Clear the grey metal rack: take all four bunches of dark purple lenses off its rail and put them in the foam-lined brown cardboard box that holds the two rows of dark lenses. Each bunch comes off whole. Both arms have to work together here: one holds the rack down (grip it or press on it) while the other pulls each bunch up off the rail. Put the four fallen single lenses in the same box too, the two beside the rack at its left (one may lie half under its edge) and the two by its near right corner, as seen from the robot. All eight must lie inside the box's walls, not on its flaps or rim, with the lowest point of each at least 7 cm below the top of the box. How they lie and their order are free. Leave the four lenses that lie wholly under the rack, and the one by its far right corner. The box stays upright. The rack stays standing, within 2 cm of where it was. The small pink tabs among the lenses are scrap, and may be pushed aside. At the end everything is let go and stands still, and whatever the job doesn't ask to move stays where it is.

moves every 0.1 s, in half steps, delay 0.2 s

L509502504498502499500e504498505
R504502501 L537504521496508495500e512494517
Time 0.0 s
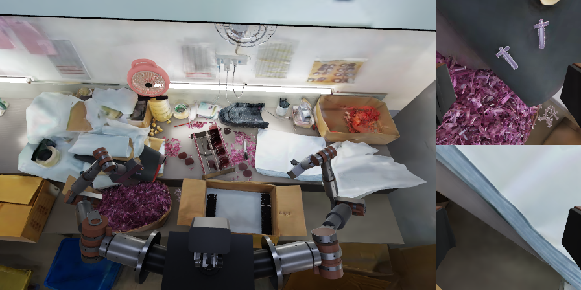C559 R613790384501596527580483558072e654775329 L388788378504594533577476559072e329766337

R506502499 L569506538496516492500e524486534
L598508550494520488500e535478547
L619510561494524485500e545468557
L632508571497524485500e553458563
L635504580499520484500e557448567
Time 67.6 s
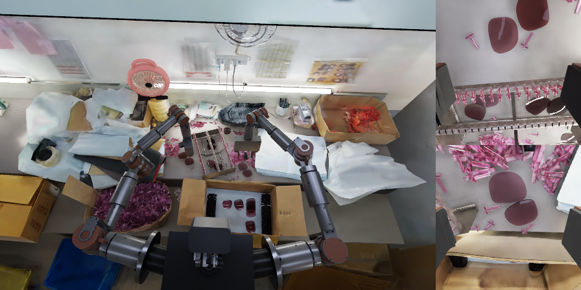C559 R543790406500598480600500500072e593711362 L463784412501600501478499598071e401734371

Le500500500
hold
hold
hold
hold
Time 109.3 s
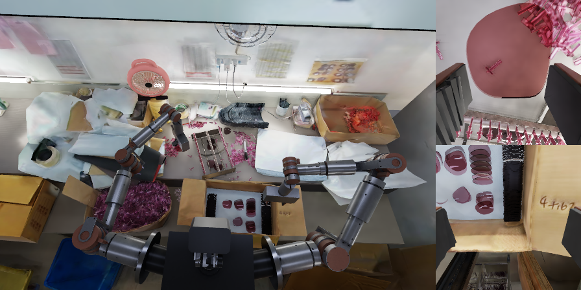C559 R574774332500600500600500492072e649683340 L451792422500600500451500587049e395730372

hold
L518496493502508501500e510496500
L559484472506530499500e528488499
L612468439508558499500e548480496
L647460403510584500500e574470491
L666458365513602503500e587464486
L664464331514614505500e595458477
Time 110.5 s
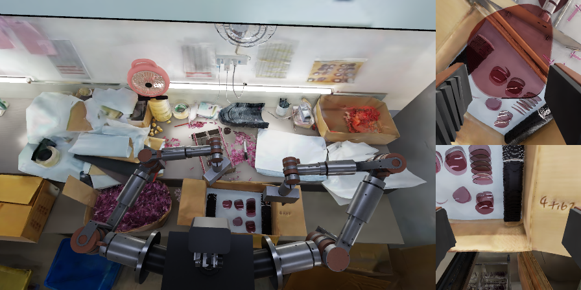C559 R574774332500600500600500492072e649683340 L507781357504599514586490549049e428716363

L500520382505566516500e552480464
L495514434504538511500e530488477
L497504478502512504500e510496493
hold
hold
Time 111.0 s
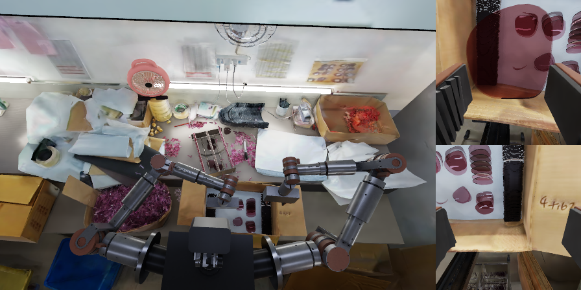C559 R574774332500600500600500492072e649683340 L508785331500599517600500500049e441712355

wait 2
L507522500497502498500e499518504
L520578500492504494500e498560509
L529642495485506493500e497606508
L529682479480508493500e493636500
L519692459479508491500e489644489
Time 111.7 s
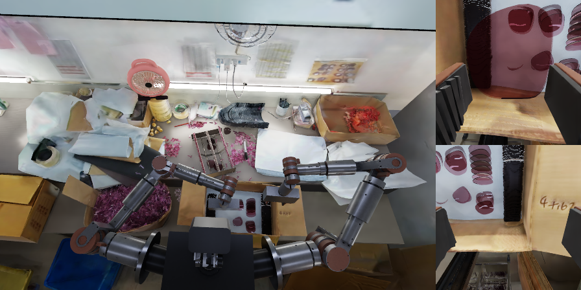C559 R574774332500600500600500492072e649683340 L513801331505599511600496497049e440722355

L506668449483510492500e486626482
L498606463491508496500e489578484
L496542482e496532492
L498508496
hold
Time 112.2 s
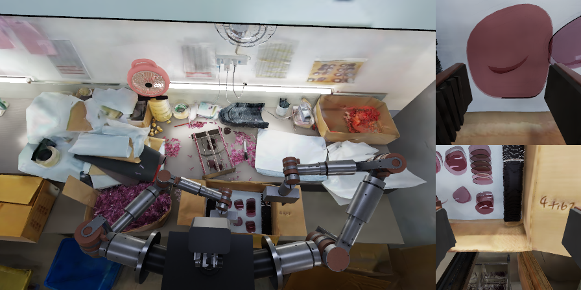C559 R574774332500600500600500492072e649683340 L515835322510599499599489491049e438748353

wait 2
L500506500
L500512500
L500514500
L500516500
L498518499
L498520499
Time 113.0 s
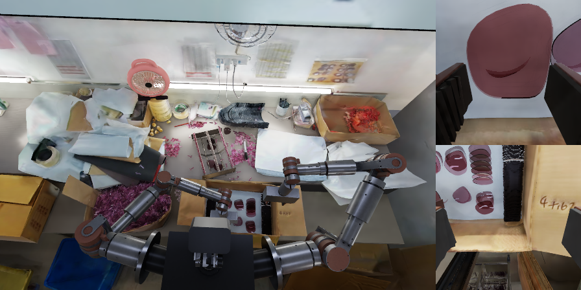C559 R574774332500600500600500492072e649683340 L515838322511599499599489491049e438750353

L500514500
L500512500
L500514500
L498508499500500500522
L498502499500500500522
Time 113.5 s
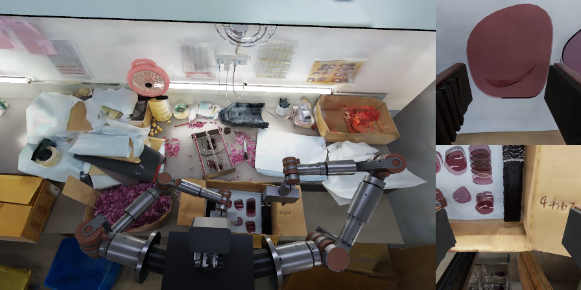C559 R574774332500600500600500492072e649683340 L515842323511599499599489491049e438752352

L500500500500500500507
hold
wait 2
L500488500
L500476500
L500472500
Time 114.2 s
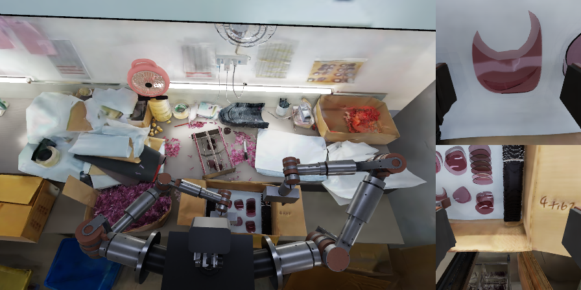C559 R574774332500600500600500492072e649683340 L515842323510599500599490490071e438751352

L500472500
L502476501
L502488501
Le498508499
Le498510499
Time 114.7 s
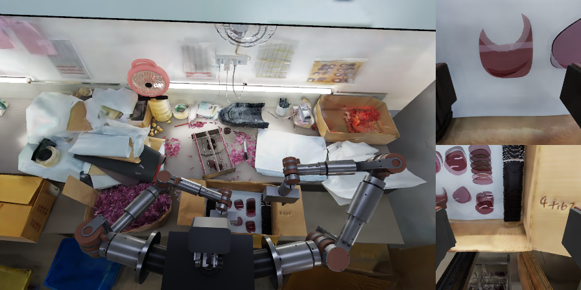C559 R574774332500600500600500492072e649683340 L515836322511599500599489490071e438749353

hold
hold
hold
L503484512502498501500e500492503
L508442546505496504500e503470510
L511390581506496505500e502444517
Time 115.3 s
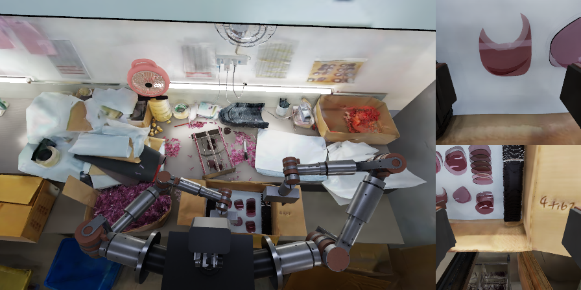C559 R574774332500600500600500492072e649683340 L515834323510600500599490491071e438746354

L508348594505496506500e503422520
L500320588504496508500e503412515
L491312568500500507500e504408511
L484326541495504506500e501416506
L485358523495504504500e502432501
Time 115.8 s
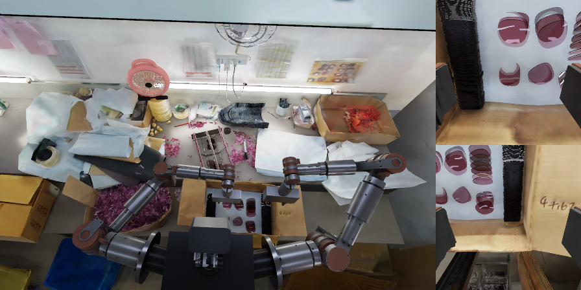C559 R574774332500600500600500492072e649683340 L514794345502600503600499493071e438731357

L488414509e500458500
L498468503e500484500
L499494502
hold
hold
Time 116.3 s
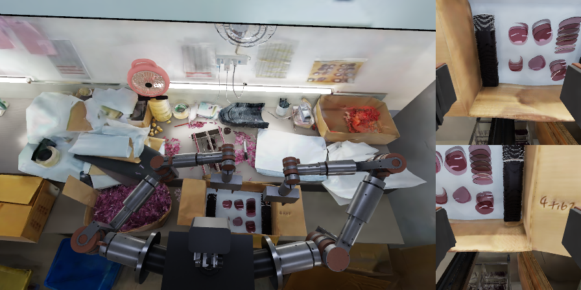C559 R574774332500600500600500492072e649683340 L512774348500600500600500491071e438720358

hold
hold
hold
hold
hold
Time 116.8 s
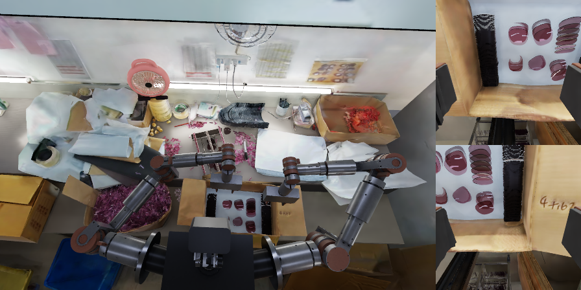C559 R574774332500600500600500492072e649683340 L512774348500600500600500491071e438720358

hold
hold
hold
hold
hold
